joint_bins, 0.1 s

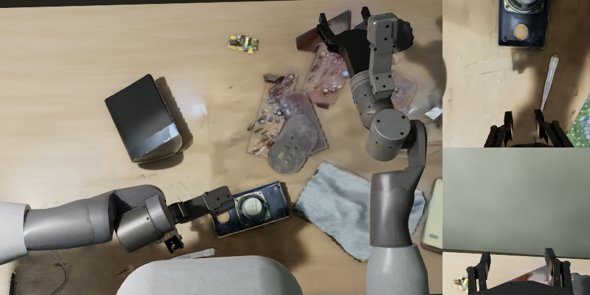R joints 1 9 1 -101 8 27 7, 576 -237 250, 96 13 -25, 13 -99 -1, 72. L joints -53 44 93 -126 -107 68 55, 213 92 103, 5 -10 -99, -92 -38 -1, 30. Camera 112 3 1172, 24 -1 -97, -3 -100 0

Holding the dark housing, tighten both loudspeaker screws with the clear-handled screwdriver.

128 128 128 128 128 128 128 255 121 121 137 129 114 125 141 102
